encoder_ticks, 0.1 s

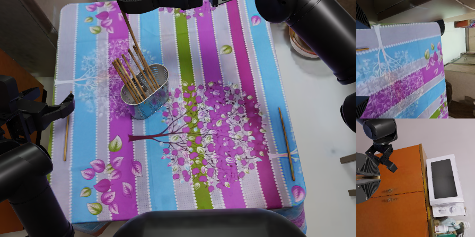R joints -76 -30 61 -77 -69 25 60, 509 76 390, -18 98 -9, 97 16 -17, 5. L joints -1 8 15 -133 -34 71 -64, 469 319 117, 76 -25 -60, -29 -96 4, 94. Camera 151 10 769, 30 -3 -95, -9 -100 0
1182,1711,2744,1166,1258,2334,2731,5,2035,2134,2218,531,1659,2855,1321,94

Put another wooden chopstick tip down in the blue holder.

1184,1711,2744,1165,1257,2333,2729,0,2035,2134,2218,531,1659,2855,1321,94
